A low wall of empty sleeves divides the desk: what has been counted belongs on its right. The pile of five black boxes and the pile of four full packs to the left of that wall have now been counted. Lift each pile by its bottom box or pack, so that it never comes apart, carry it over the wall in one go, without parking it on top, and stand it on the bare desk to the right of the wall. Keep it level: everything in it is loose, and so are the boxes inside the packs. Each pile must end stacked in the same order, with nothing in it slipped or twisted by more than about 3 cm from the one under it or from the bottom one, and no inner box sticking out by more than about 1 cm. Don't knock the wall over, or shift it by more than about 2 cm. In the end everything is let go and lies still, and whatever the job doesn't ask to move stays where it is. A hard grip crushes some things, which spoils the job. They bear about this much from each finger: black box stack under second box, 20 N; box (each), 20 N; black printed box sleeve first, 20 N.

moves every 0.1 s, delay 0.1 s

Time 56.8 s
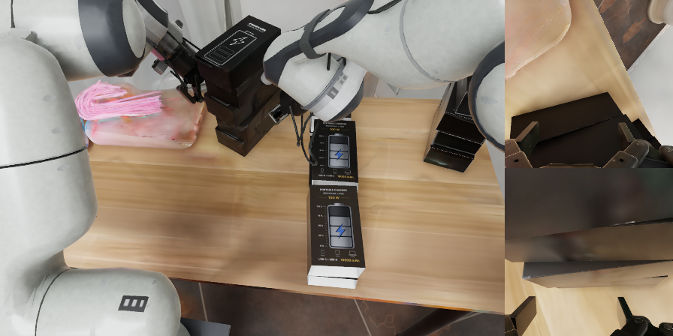C555 R492671403448583522560518578088e562547305 L463672436559580493557465575088e434554339

R501498497
R502498496
R502499496
R502500496
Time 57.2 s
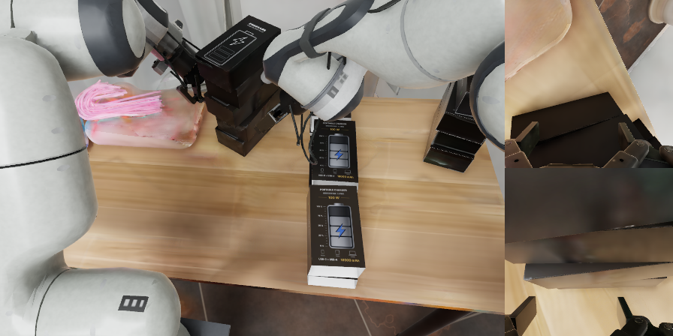C555 R492670403448582522560517578088e562547304 L463672436559580493557465575088e434554339

R501500497
R501500498
hold
hold
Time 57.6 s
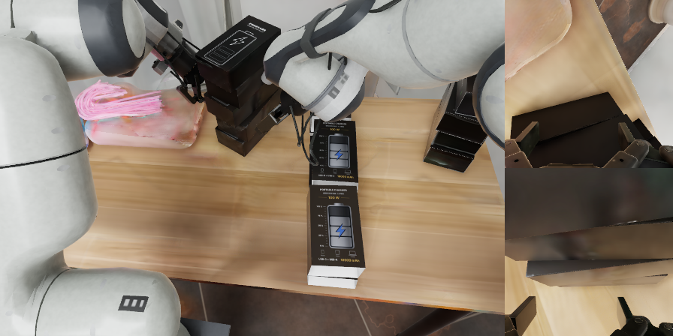C555 R493670402448583521560517578088e562547304 L463672436559580493557465575088e434554339

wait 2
R500508501 L502507499
R500515502 L505513497
R499528505 L509524494
R497540509 L514533491
R494548515 L517538490
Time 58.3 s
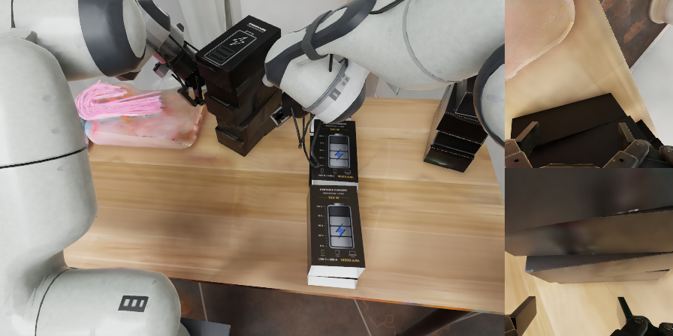C555 R494675400448583519560519578088e562549306 L465677433559580493557465574088e435555340

R491551522 L518539490
R488545528503501500500 L516533492
R487538530503501501500 L514527493
R487529528504500501500 L511518496
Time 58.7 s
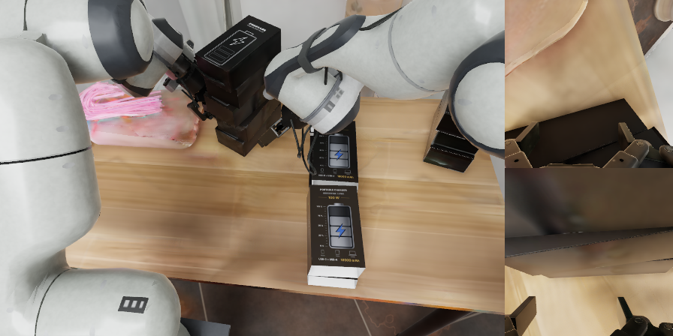C555 R493685403449584519560520577088e561555311 L469687430559580493557465574088e436557341

R488522524504500501500 L508512498
R490516519504500500500 L505507500
R492512516504500500500 L504505501
R494511513504500500500 L503504501
